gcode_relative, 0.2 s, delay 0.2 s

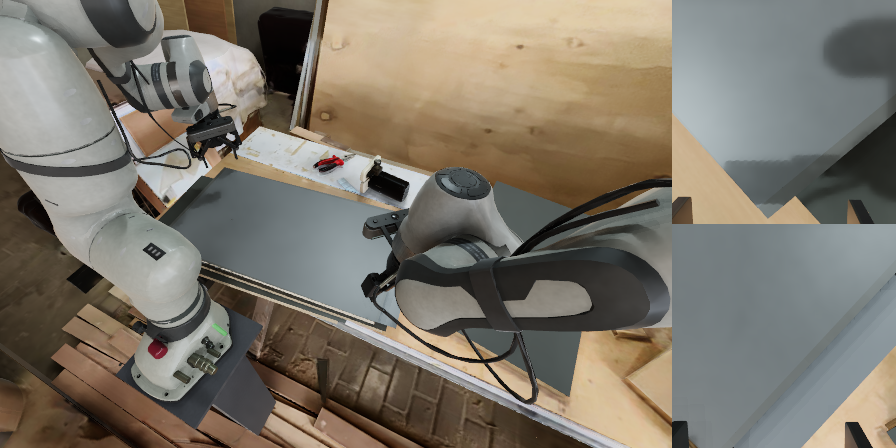R 226 35 135, 4 16 -99, 73 -68 -8, 88. L 425 658 130, -5 -7 -100, -81 59 0, 88. Camera -123 -5 744, 59 28 -76, 43 -90 0

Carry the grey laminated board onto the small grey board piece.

T1 G91 G1 X-6.6 Y2.3 Z-0.7 A-1.0 B0.0 C1.3 S87.8
T2 G91 G1 X-0.1 Y-0.1 Z-0.2
